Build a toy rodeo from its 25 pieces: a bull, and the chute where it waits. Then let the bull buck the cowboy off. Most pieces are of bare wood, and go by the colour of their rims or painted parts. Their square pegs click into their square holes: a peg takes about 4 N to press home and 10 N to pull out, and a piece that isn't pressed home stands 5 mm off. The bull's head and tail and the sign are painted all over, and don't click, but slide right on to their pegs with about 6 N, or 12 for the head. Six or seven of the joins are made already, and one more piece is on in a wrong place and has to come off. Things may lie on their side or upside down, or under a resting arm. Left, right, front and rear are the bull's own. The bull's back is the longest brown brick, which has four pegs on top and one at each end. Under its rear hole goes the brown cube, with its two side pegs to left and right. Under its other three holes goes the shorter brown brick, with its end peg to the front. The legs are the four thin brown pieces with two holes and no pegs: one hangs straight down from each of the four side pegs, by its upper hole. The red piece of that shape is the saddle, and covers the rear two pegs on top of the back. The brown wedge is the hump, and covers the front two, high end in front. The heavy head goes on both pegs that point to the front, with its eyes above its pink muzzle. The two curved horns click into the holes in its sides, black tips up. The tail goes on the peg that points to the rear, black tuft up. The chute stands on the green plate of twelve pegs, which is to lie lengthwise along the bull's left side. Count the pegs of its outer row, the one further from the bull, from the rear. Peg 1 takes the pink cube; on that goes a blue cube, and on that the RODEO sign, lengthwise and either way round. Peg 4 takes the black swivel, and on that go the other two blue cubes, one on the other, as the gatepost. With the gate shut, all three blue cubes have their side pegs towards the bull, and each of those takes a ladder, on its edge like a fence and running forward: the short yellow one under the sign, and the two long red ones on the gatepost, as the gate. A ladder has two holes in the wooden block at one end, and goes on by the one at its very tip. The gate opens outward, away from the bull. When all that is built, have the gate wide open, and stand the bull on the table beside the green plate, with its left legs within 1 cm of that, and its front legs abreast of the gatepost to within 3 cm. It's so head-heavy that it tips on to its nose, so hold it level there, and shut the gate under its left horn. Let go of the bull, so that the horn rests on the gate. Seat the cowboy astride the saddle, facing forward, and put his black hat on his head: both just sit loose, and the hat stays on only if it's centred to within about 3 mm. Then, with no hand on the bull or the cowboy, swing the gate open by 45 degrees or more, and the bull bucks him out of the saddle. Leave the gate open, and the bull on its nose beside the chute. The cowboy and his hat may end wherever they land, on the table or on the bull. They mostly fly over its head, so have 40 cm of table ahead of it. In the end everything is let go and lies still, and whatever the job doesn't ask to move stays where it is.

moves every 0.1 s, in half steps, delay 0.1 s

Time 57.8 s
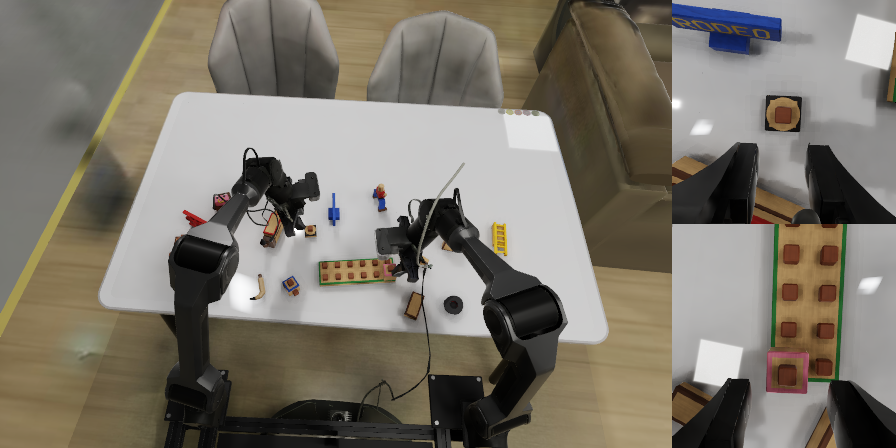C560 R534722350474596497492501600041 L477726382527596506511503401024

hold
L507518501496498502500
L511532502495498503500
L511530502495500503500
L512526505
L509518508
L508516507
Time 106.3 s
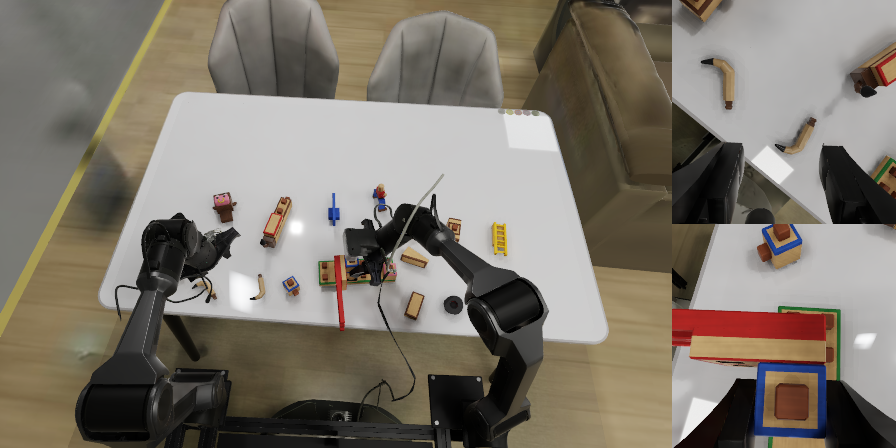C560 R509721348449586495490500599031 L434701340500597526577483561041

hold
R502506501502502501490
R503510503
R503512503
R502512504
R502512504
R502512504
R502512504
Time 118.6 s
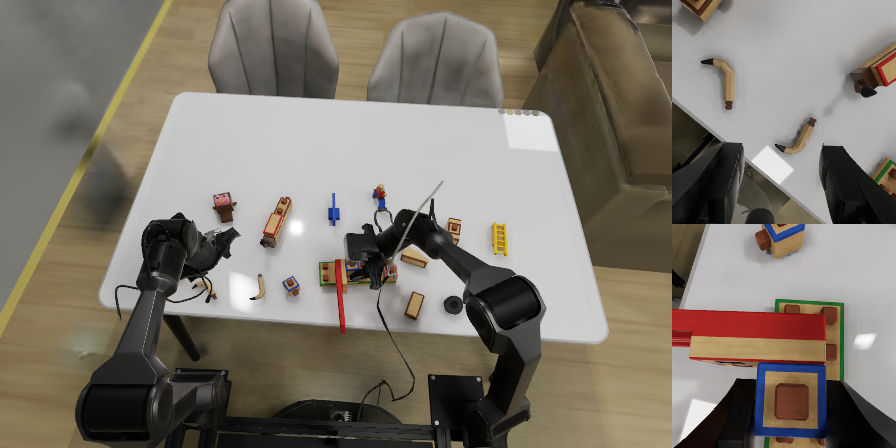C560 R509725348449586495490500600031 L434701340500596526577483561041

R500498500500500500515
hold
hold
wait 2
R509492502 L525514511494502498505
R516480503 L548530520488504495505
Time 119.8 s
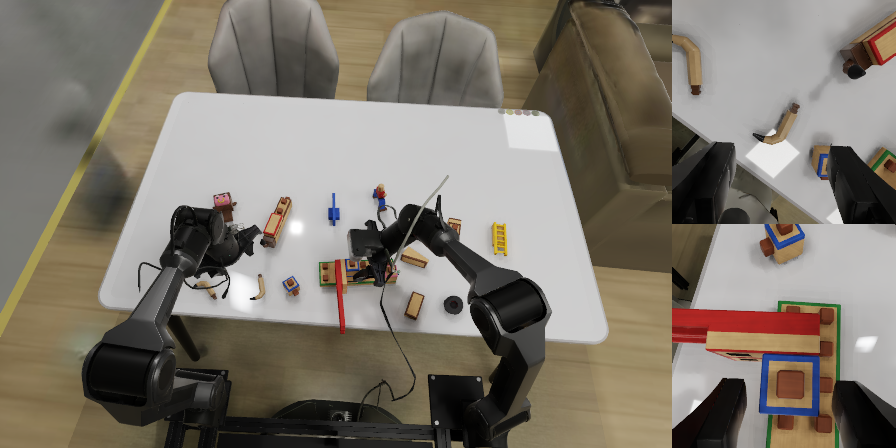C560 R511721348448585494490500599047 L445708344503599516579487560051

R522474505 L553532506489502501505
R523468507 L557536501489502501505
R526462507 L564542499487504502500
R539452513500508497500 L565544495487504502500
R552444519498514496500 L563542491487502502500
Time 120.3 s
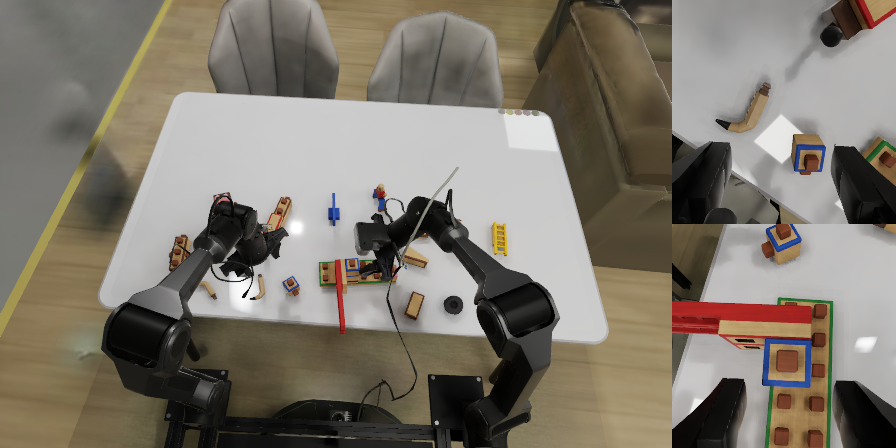C560 R515715349448585494490500599047 L458717346503600507581493559055

R550452519498514496500 L548530491492502503500
R556462533498526493500 L542528488492500503500
R562474545496536489500 L541530486492502503500
R548484539498530490500 L530520486495500503500
R552488544498534490500 L519522487
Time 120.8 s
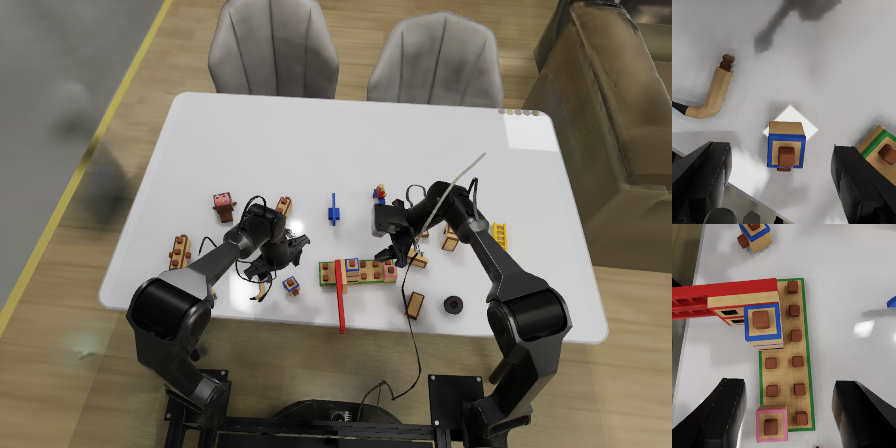C560 R524706354451587501505502600047 L468725346502600501582498557055

R556490548497538492500 L509526489497500503500
R568490556497546492500 L502518489
R574494558495550490500 L497510485
R578498557496550489505 L494500482
R579500555496550489505 L493498484
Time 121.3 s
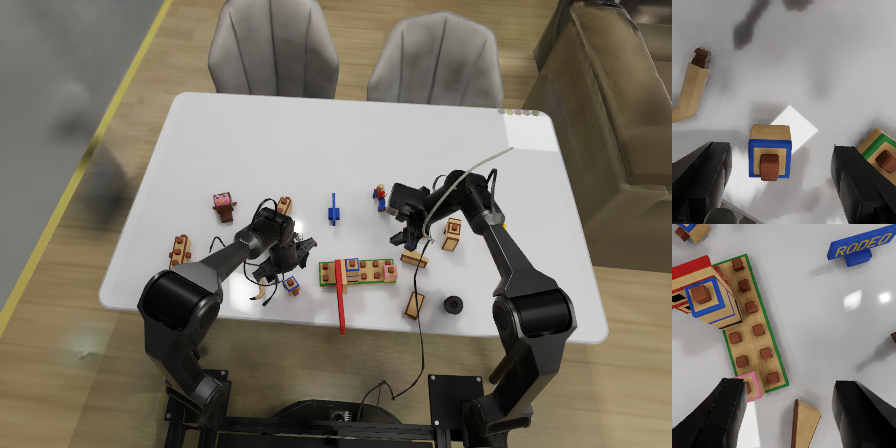C560 R537703364458590512535504594049 L471729347501600501582498557055

R582502552495550490500 L493498484
R585504552495550490500 L493496484
R587506549495552490500 L495496485
R591508547496552489500 L496494489
R594510544496552489500 L498494493
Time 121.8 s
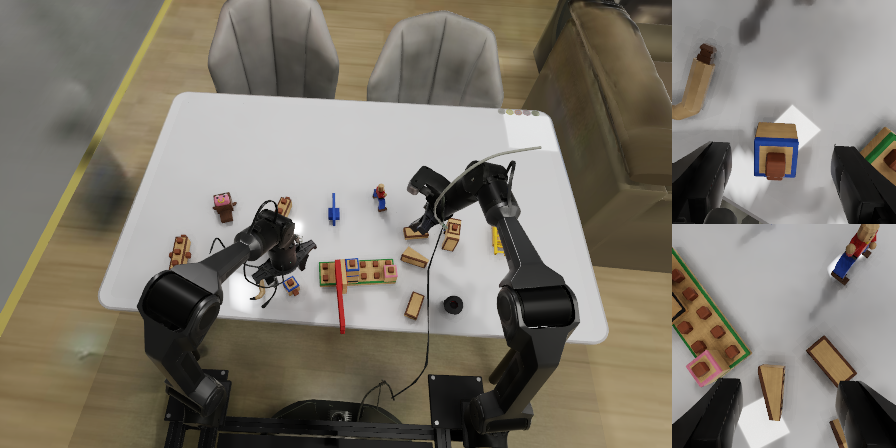C560 R550703370467593518561507579051 L470730345501600500582499557055

R597512544496550489500 L498494496
R601516539496550489500 L498496499
R602518535496550489500
R576512526498534490500
R577512524499534489500
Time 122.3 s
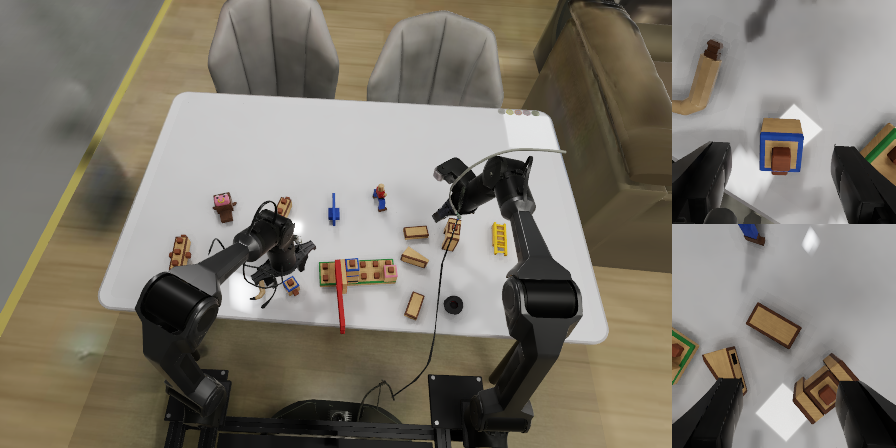C560 R566707376478595521584508554051 L470729344500600500582500557055

R583514524499536489500
R572512520501530490500
R582516518499534489500
R588518517498536487500
R578512517499532489500
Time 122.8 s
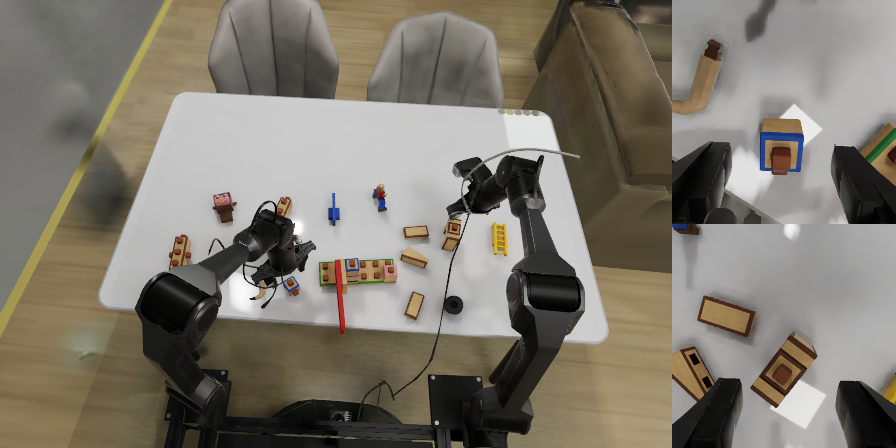C560 R577710378485597520593508535051 L470729344500600500582500557055

R585514512499534489500
R592518510498536487500
R580514508499530486500
R587516506499532486500
R592518503499536486500
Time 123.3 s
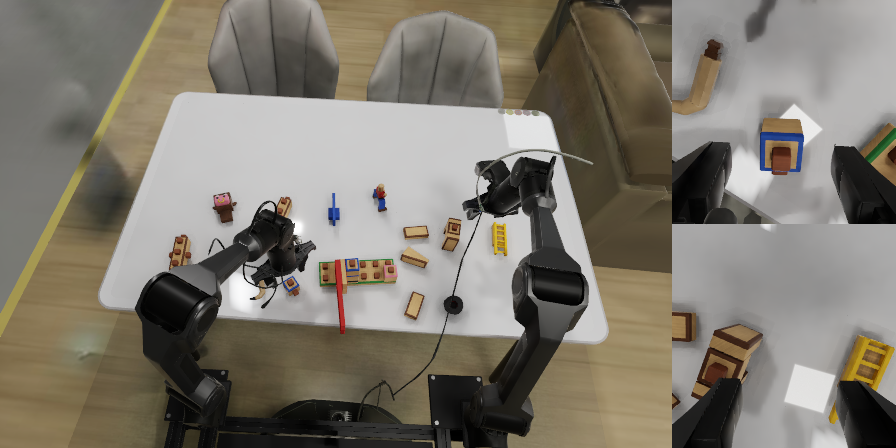C560 R590715379492598517599506512051 L470729344500600500582500557055

R583514505499532486500
R584518504499530486500
R581518504499528486500
R575516501499524486500
R558518497495516488500
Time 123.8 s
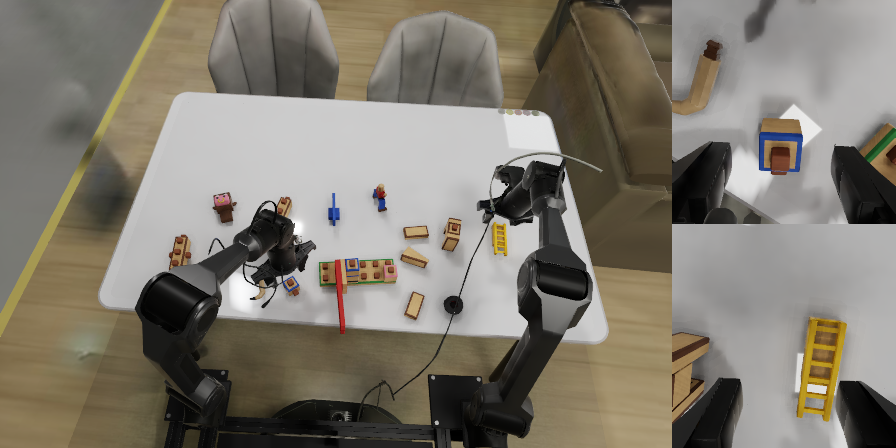C560 R601720378498599513600504491051 L470729345500600500582500557055

R538520493494508489500
R526520491492502491500
R523516491494500492500
R523510491495500490500
R523508491498500490500
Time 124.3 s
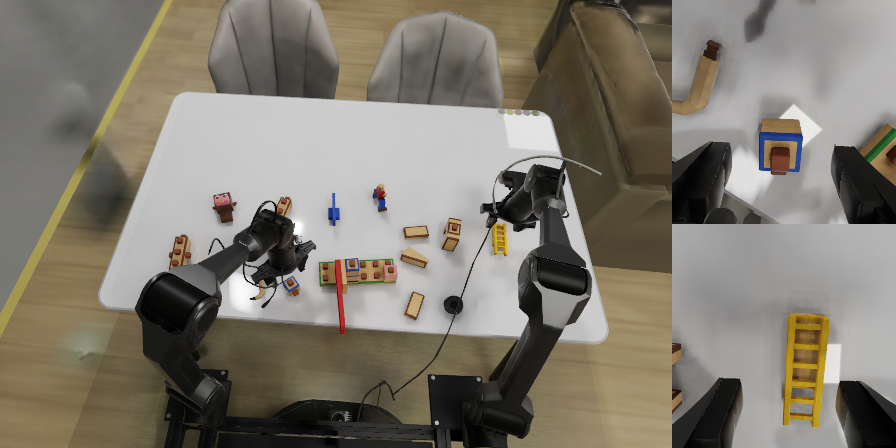C560 R604725377498600509599503486051 L470729345500600500582500557055

R522510493498500490500
R524512494498500490500
R524512494498500490500
R524512494498500490500
R524508497501500490500
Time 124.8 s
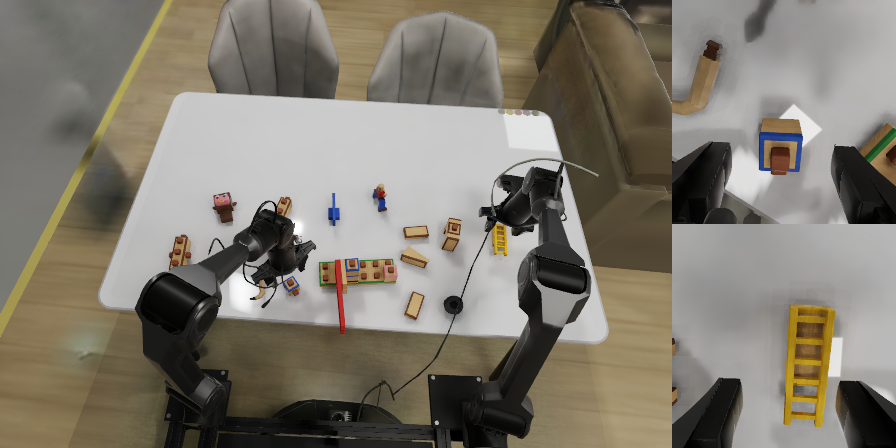C560 R604728375497600505599504486051 L470729345500600500582500557055

R525504498502500489500
R526500501502498489500
R526496501503498490500
R524496502503498490500
R524496502503500490500
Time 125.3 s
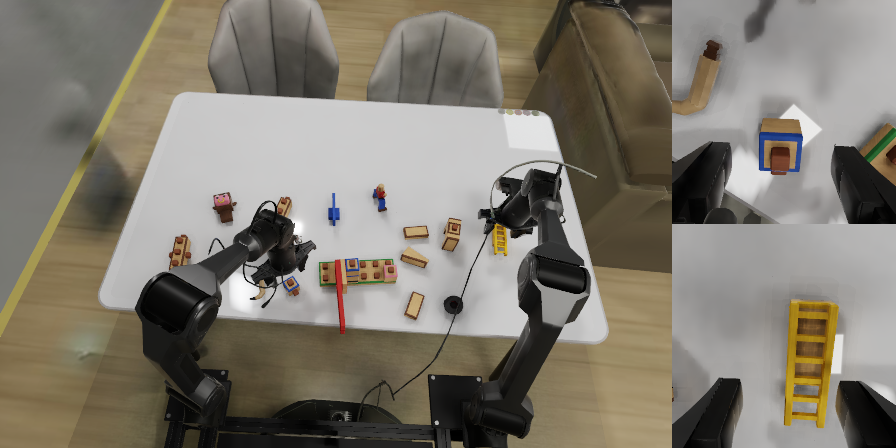C560 R604729375497600504599503486051 L470729345500600500582500557055

R521496503503500490500
R516496500501500493500
R507494501
R503494500
R502494501
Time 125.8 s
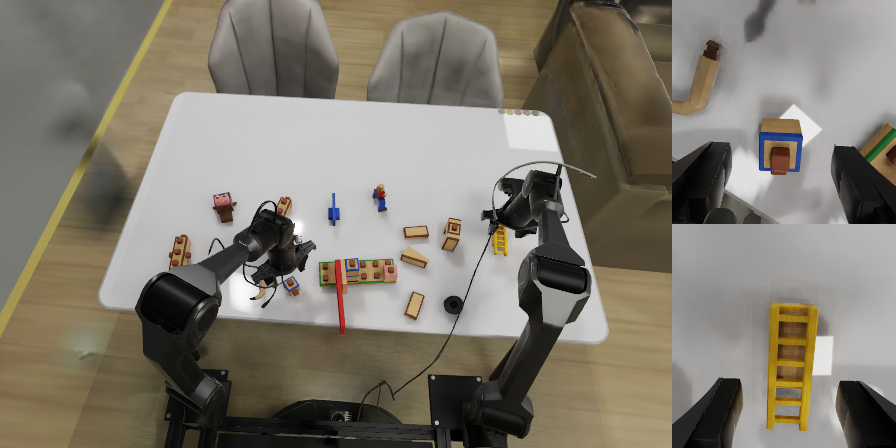C560 R606729375501600505599499486051 L470729345500600500582500557055

R502494501
R499496502
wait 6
R501516498499502502500 L501518498
R502528494496504502500 L503534497
R502528494494504500500 L503534497
R502538494493504502500 L501540496
R501542496493502502500 L503538497
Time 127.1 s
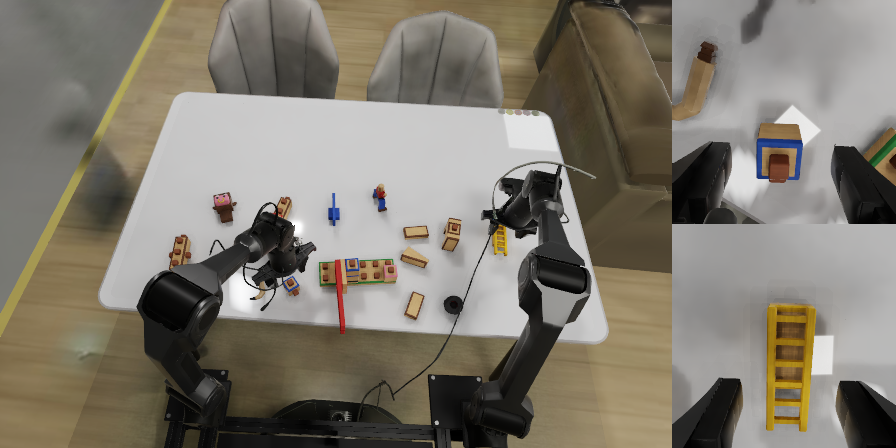C560 R607730375502600504599499485051 L470732345501600501582499557055

R500542497495500503500 L501538496
R500534497 L501530496
R500532497 L502526494
R500532497496500502500 L502526494
R501534496 L502528494
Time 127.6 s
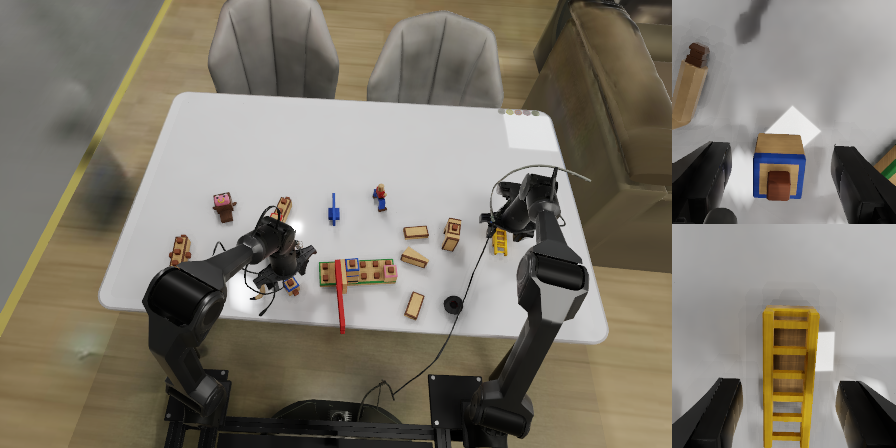C560 R607734375501600503599499484051 L470736345500600501582499557055

R500534494 L501530496
R500532494496500502500 L501528496
R500526494 L501522496
R498520496 L502516494
R500518494496500502460 L502514494500500500460
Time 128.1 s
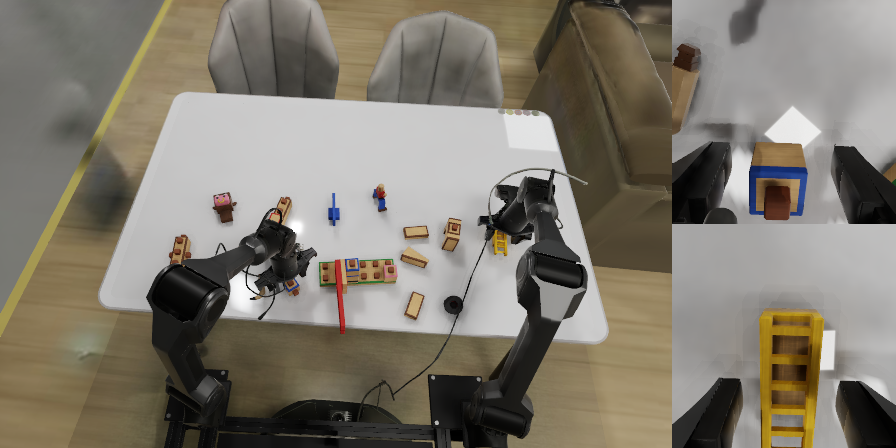C560 R607737375501600502599499484051 L470739345500600501582499557055

R501516496496500502460 L501512493500500500460
R500516497496500502462 L500512494500500500460
R500514497496500502470 L500512494497500500469
R500514497496500502470 L499512492497500500469
R500514494496500502470 L501512493497500500469
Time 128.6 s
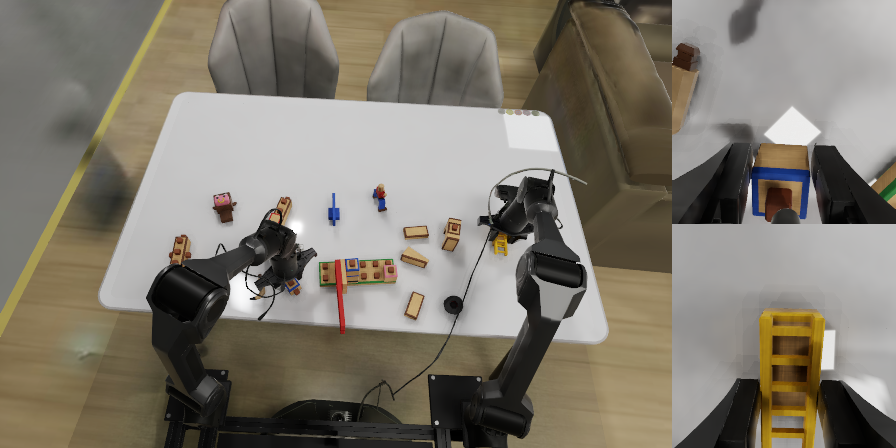C560 R607737375501600502599499484030 L470739345501600501582499557031

R500512494 L498512493
R500512494 L498512493
R500512494 L498512493
R498510496 L498512493
R500510497 L498510493
R500510497 L498510493
R498510496 L498512493
R500510494 L498510493
R500510494 L498510493
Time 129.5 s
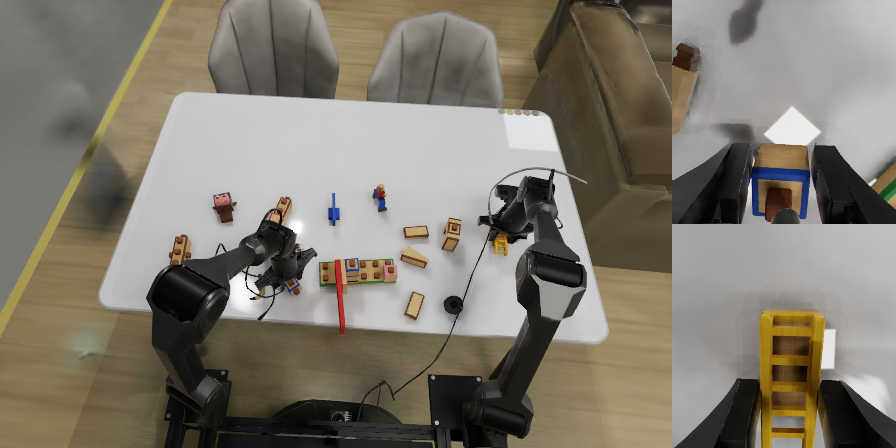C560 R607737375501600501599499484030 L470739345501600501582499557031

R498510496 L498512493
R500510497 L498512493
R498510496 L498512493
R498510496 L498510493
R500486497 L500486497
R500462500500500500490 L500462500500500500490
R501450511507490492490 L502442507502498494490
R503438521515480486490 L504422514505496488490
R502430531521472479490 L506408526508494478490
R500426543527466475490 L508404533509492471490
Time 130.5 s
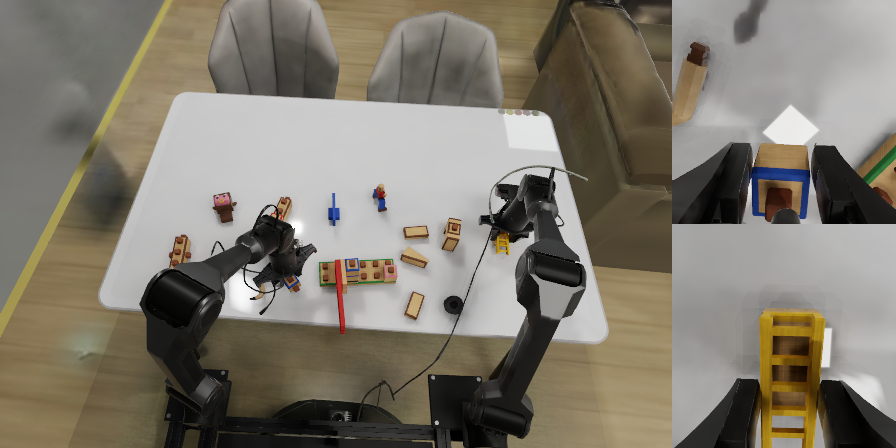C560 R608735375504600501599496490030 L470731346504600502581496558031

R497434540524472478490 L508420528508492472490
R496440539524470478490 L508418531512492471490
R494438537524470478490 L507412535516492466490
R496438536523472480490 L507416535517494467490
R495434540525470477490 L510410538522494466490
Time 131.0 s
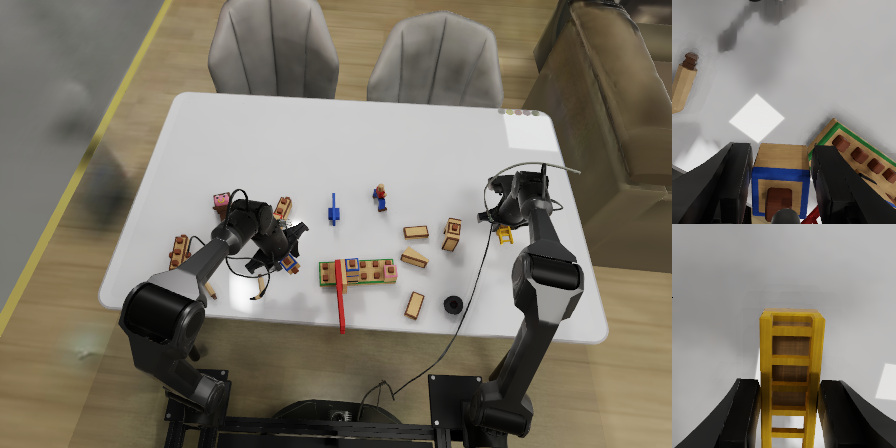C560 R608731380513598512599486506030 L470719351520598508577480561031

R492430543527468475490 L514406541523494464490
R495434540524472478490 L514414539522496469490
R492428543525470477490 L519410543526496467490
R486424546528466474490 L525406545531494464490
R489428541527470478490 L523418541529494469490
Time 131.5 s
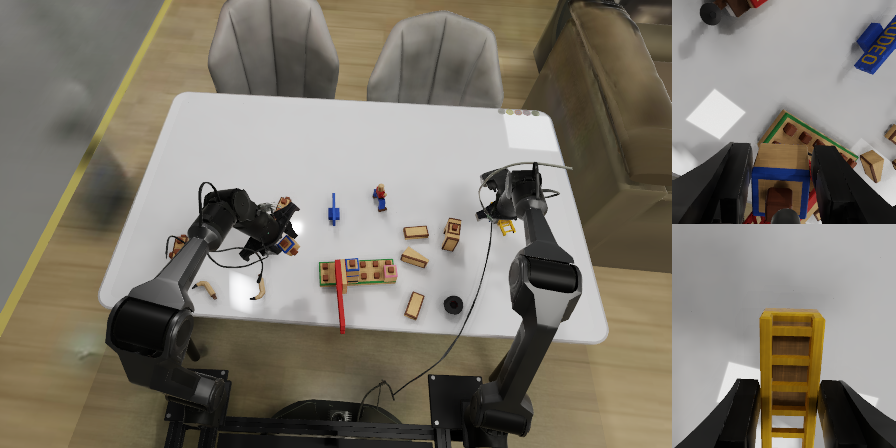C560 R607726385520595522594475521030 L471707357536592518570461560031

R486422544528468477490 L529412549533492468490
R482418548528464474490 L535406557537490466490
R486424541527472478490 L531416550533490471490
R483418544528468477490 L535410557536488468490
R478412547531466474490 L540406561538484464490
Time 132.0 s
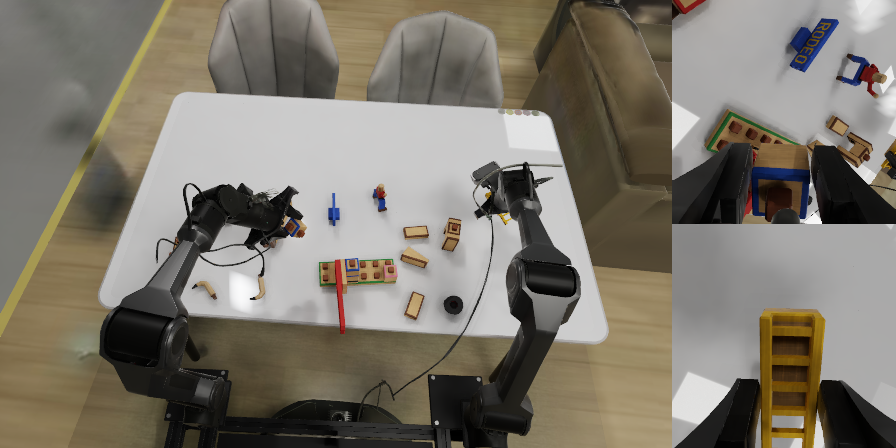C560 R605721390525591534585463536030 L476697363549581532561442554031

R480418541528472477490 L532416554533486471490
R476412543529468475490 L535414557536482468490
R469408545531464474490 L543412558537478466490
R461398551533458471490 L546406563538472462490
R456392552536456468490 L540406561537468460490
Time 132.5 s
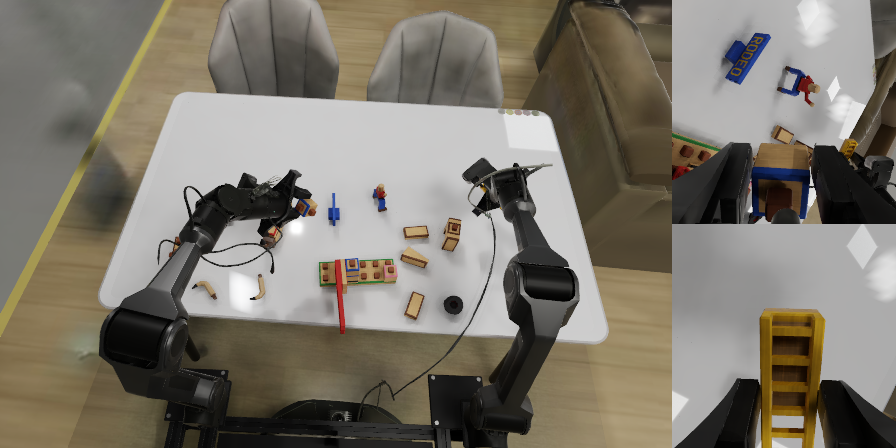C560 R602715396529583547569448550030 L483688373557564552544423546031

R450390549537454469490 L534418540530472468490
R447388547537454469490 L531428522524478476490
R444386544537454469490 L519440511517484483490
R441384541537454469490 L508446509513488485490
R438382539539454467490 L498450511513490488490
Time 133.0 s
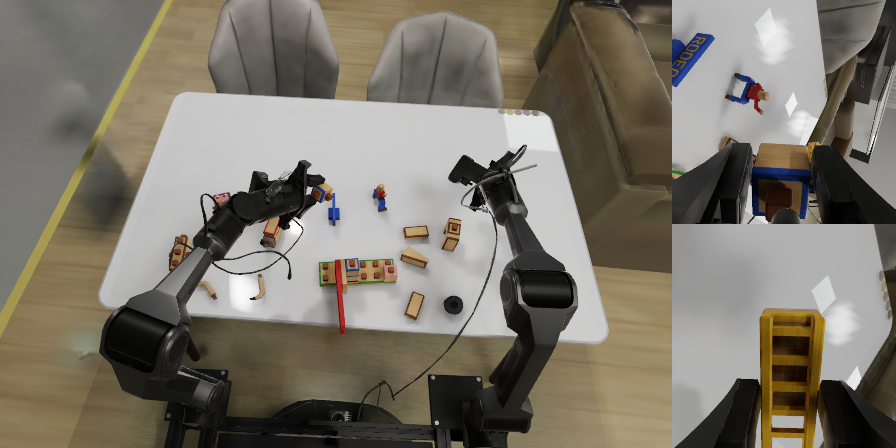C560 R593706402527572564544432559030 L490683377557553562532415543031

R432382536539452467490 L495452512512490489490
R427380532539452470490 L497450513512492489490
R423380529539452470490 L498450511512492489490
R417380523539452470490 L498456509511494491490
R415380519540452471490 L498466509508496494490
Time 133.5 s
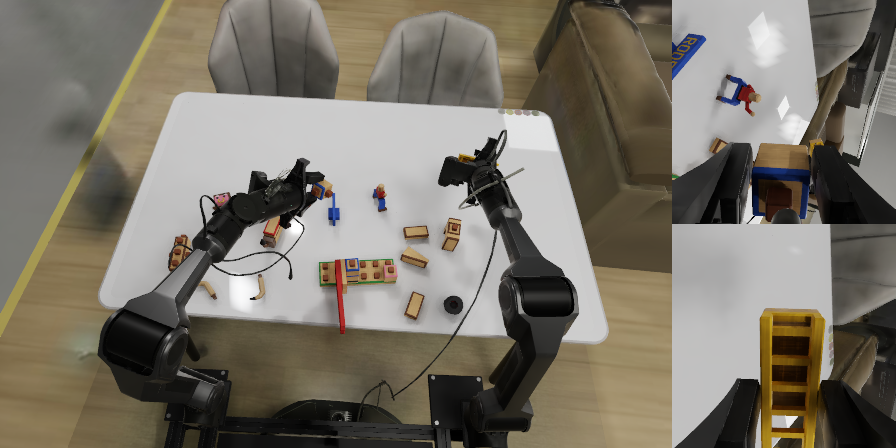C560 R585698406520561576517421559030 L489681378557550565528414542031

R412380514540452471490 L500480506
R408380508540452471490 L500492503
R405380503540452471490
R403382499542452473490
R400384493541452474490
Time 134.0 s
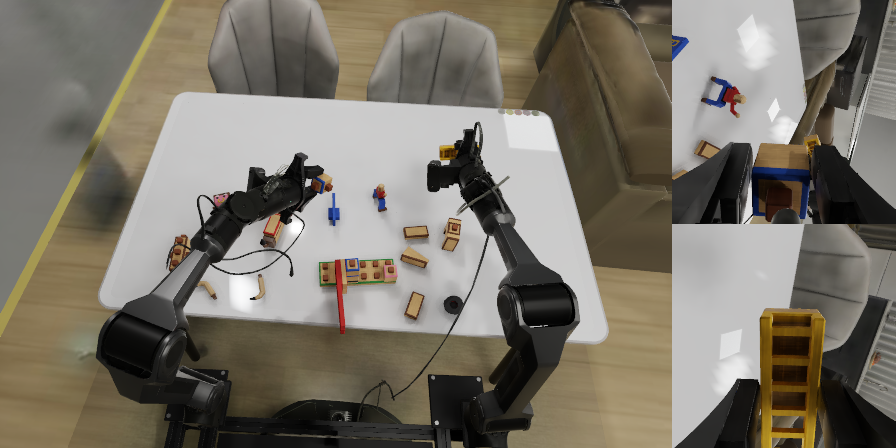C560 R573689408508548587486414549030 L489677378557547567526412540031

R397386488541452474490
R395388481539452476490
R395390475539450476490
R394394470539450476490
R394398464538450477490
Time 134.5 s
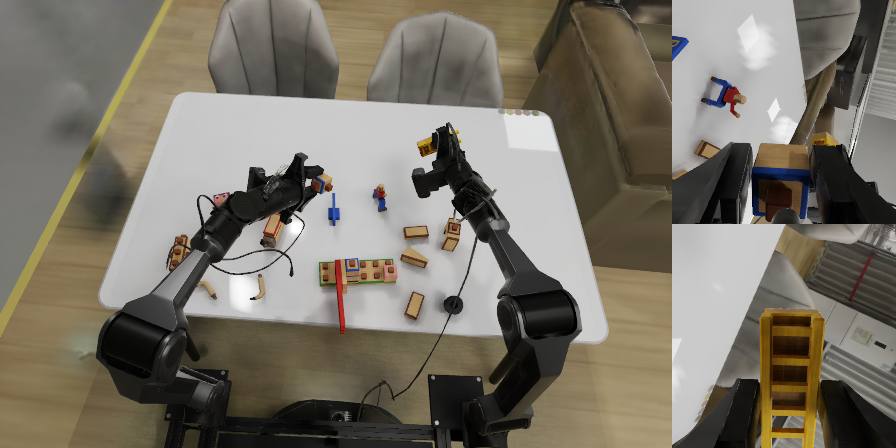C560 R558680407491536593458414529030 L489677378557547567526412539031

R395402457538452477490
R394404451540452479490
R395406447540452479490
R398408444540452481490
R397412438539452486490
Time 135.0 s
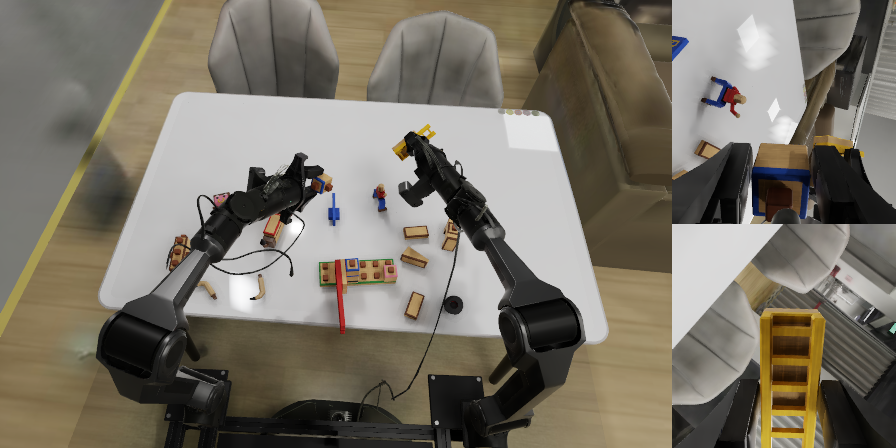C560 R540673401469526591436423500030 L489677378557547567526412539031

R400414432540452484490
R399420427540452484490
R401422422539452486490
R404426418539452486490
R407428415540452487490
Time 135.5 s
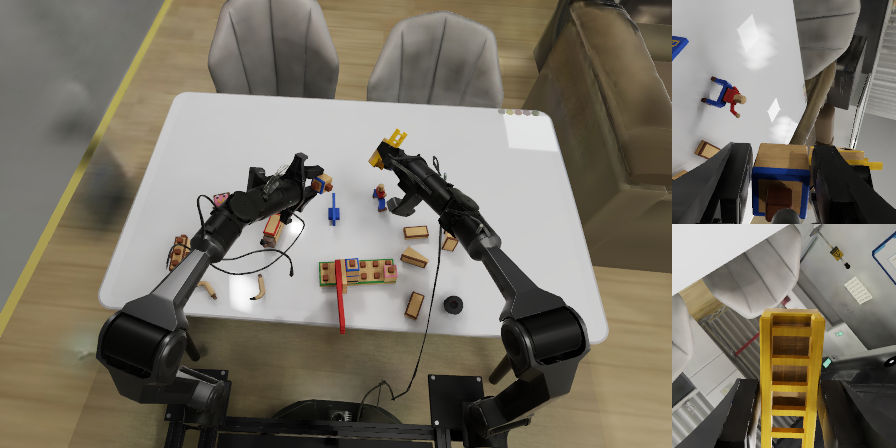C560 R524669392448519583429437470030 L489677378557547567526412539031

R431434433531464495490
R438438434530466496490
R441442434527468499490
R442444432528468498490
R455444445523474504490
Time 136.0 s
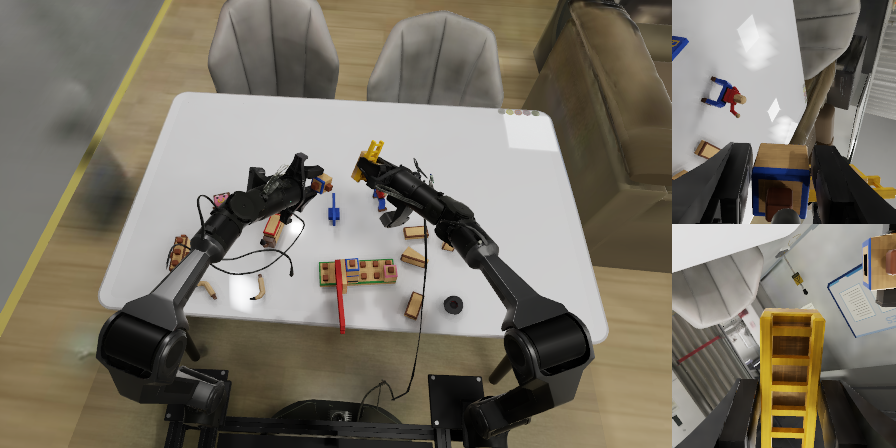C560 R515667383435516575430448451030 L489677378557547567526412539031

R461450450522478505490
R465454454520480507490
R467456456520480507490
R470452458518482510490
R470448461516482512490
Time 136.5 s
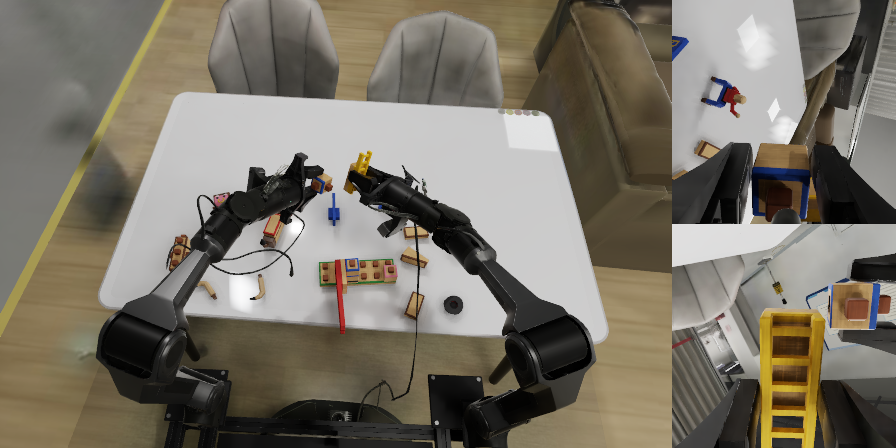C560 R511669378429515569433456440030 L489677378557547567526412539031

R472448462515484513490
R473448464515484513490
R473448464515484513490
R476446466514486515490
R479444472514488515490
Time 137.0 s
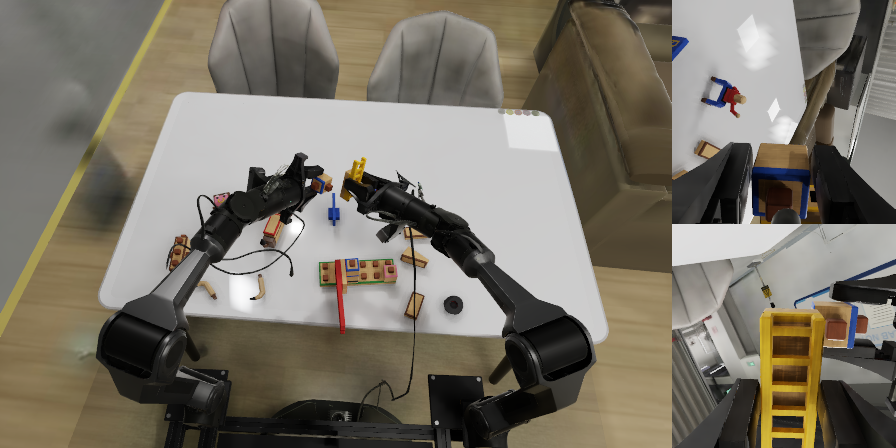C560 R508671375426515565435460435030 L489677378557547567526412539031

R482442474513490516490
R483440477510492516490
R483440477510492516490
R484440478510492516490
R487450481508492515490
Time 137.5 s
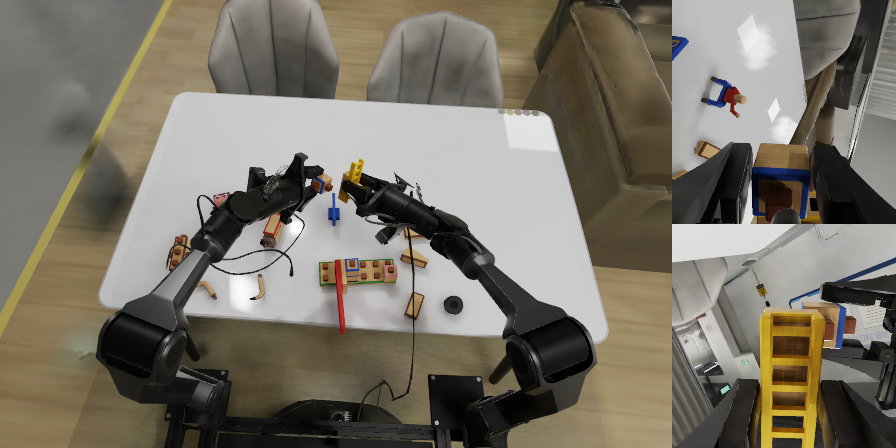C560 R507668373424511564438460433030 L489677378557547567526412539031

R492464491506496511490
R495480496503498505490
R498492499
hold
hold
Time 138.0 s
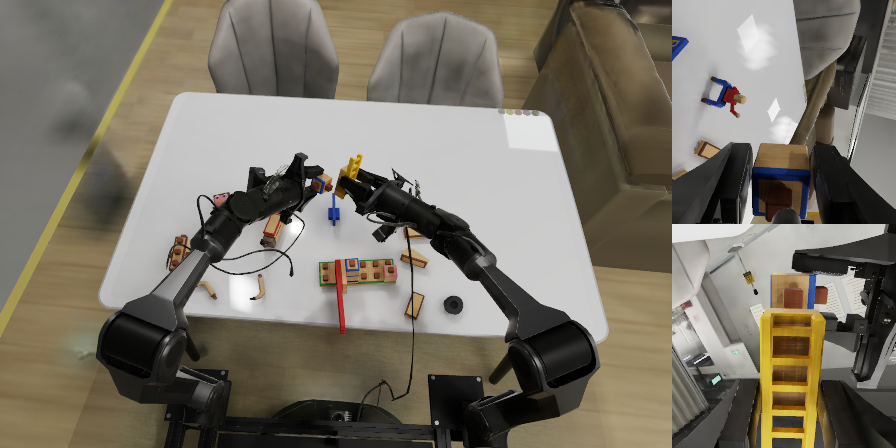C560 R506664371422506562441459430030 L489677378557547567526412539031

hold
L504494501
L509488502
L511482502
L516484500
L516486500500504500490
L517488502
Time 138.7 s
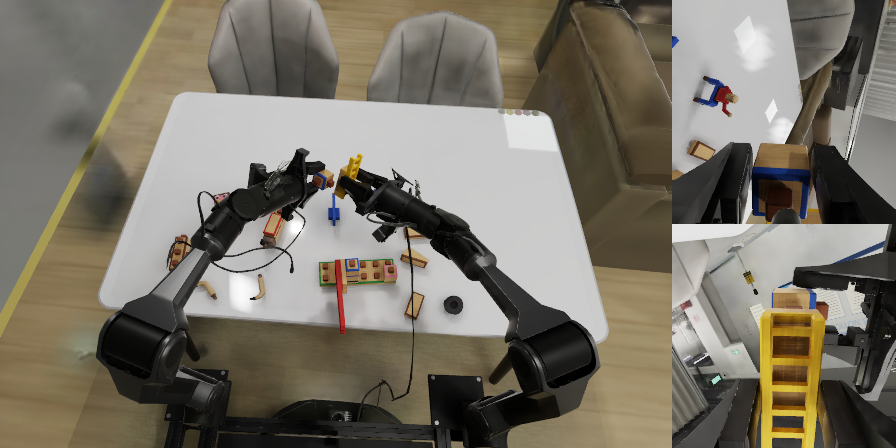C560 R506664371422506562441459430030 L491674379557546568525411539031

L516494500
L514502499
L513508498
L510510498
L507508501
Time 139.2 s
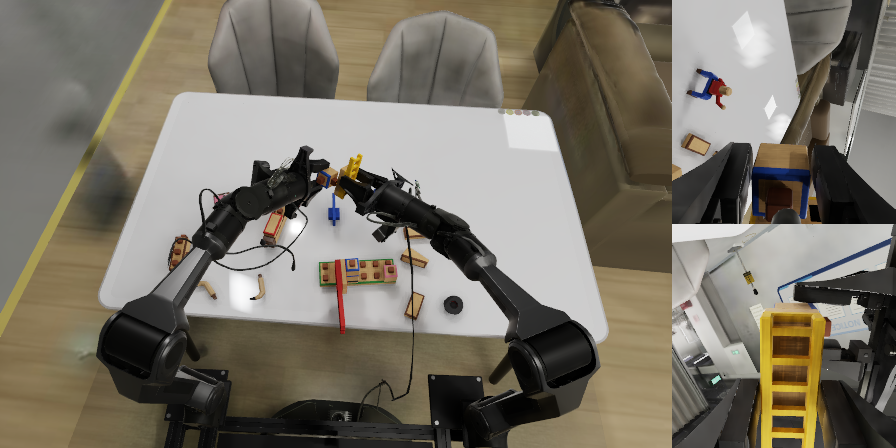C560 R506664371422506562441459430030 L493672378559546567526411538031

L506506502
L504506501
L504506501
L503506503
L503504503
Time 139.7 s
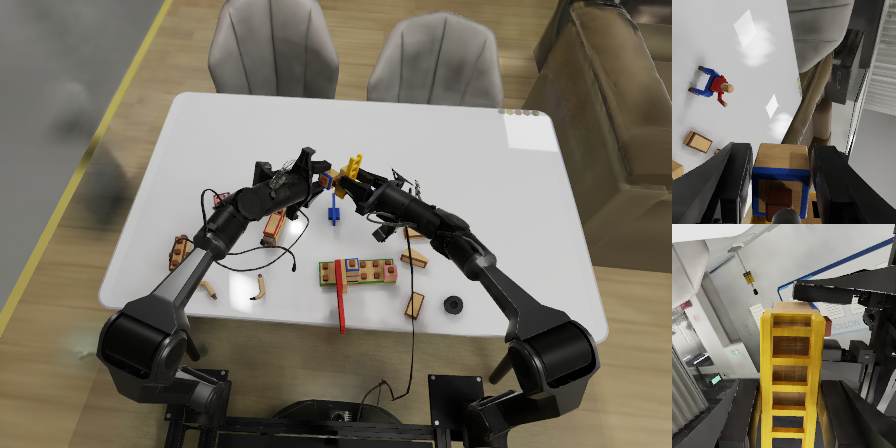C560 R506664371422506562441459430030 L493672377559546566526411538031

L503504503
L506504502
L507504501
L508502499
L514502493
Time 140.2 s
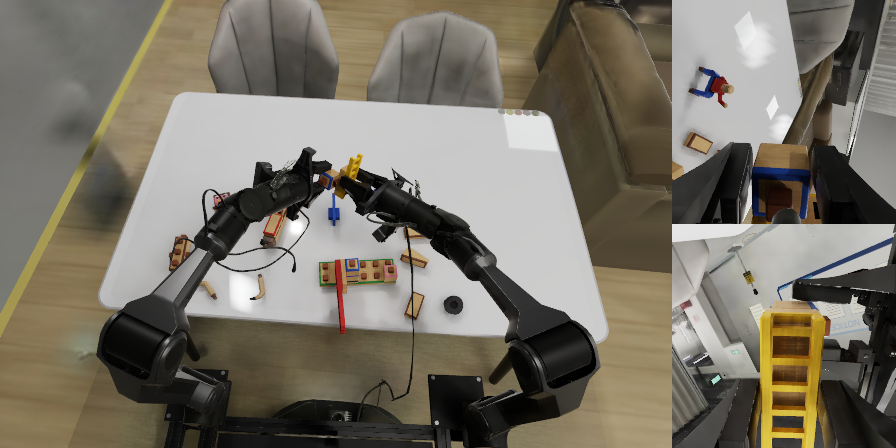C560 R506664371422506562441459430030 L494672377558546567526412538031

R497500500 L519504487497504500490
R497502500 L536508468494512500490
R494504500 L553512448490522499490
R492506501499498502490 L563514433489530501490
R489508501 L573518418489538501490
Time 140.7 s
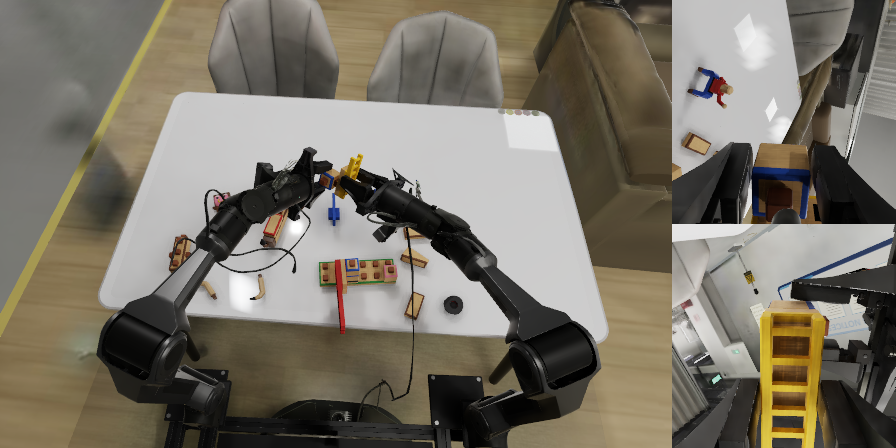C560 R506663371422506563441460430030 L494672377558546568526411538031

R487508502 L571516421489532501490
R487508502 L567516423484526500490
R487508502 L567516423479526497490
R487508502 L565518421476526498490
R486506501 L567518423477532499490
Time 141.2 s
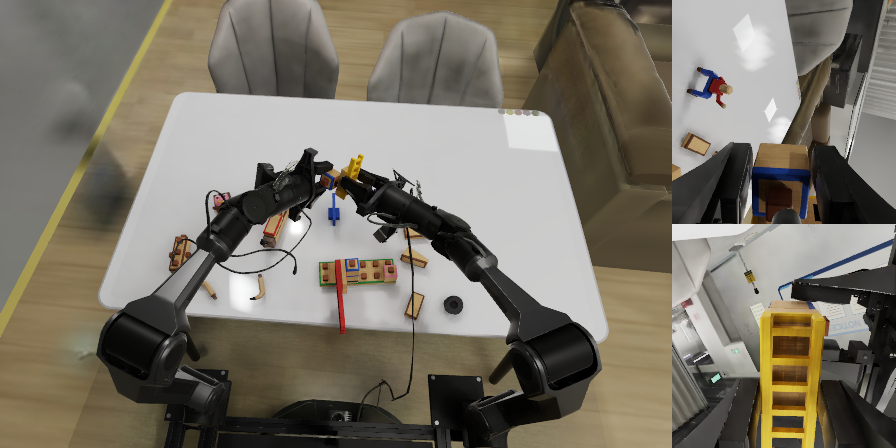C560 R506664371422506563440460430030 L494672377557546568525412540031

R485506503 L568518424477538499490
R486506504 L568516424483540501490
R488508505 L570516425487540502490
R488508505 L570514425492534503490
R488508505 L567512425492530503490
